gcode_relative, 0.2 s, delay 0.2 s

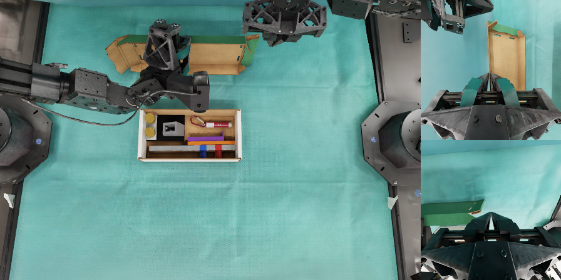R 202 -136 124, 8 0 -100, -3 -100 -1, 0. L 188 46 136, 77 -46 -44, -49 2 -87, 2. Camera -130 9 684, 20 -2 -98, 1 -100 2

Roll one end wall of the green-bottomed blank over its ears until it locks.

T2 G91 G1 X0.2 Y0.0 Z4.9 A-0.2 B0.2 C0.2 S0.0
